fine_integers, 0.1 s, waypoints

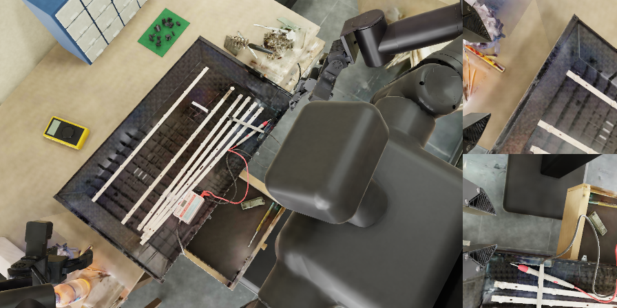R 174 -318 125, 7 39 -92, 98 13 13, 38. L 471 421 165, 13 -22 -97, -86 -50 0, 90. Camera 125 142 1173, 14 -20 -97, -82 -57 0
17370,-31763,12525,-18839,-21978,-5115,3839,47090,42079,16506,25969,-14928,3455,8954

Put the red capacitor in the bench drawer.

24417,-37864,14780,-17289,-24860,-5712,3682,47177,42121,16512,25971,-14925,3432,9028
